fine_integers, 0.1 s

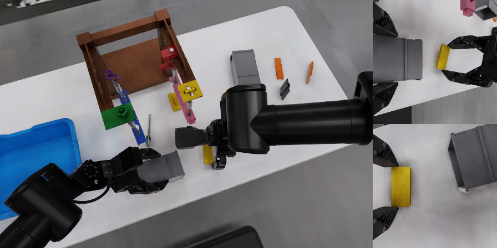R 391 -130 20, 5 5 -100, 96 -27 3, 65. L 389 38 54, 0 -70 -71, -100 0 0, 72. Camera 227 17 817, 33 -11 -94, -32 -95 0
39102,-12984,2014,-24899,-18924,-1141,6526,38889,3774,5382,17632,-17695,7249,7199

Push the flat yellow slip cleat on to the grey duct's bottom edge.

38921,-10237,1821,-23880,-20280,-859,2371,38902,3786,5387,17620,-17700,7262,3060
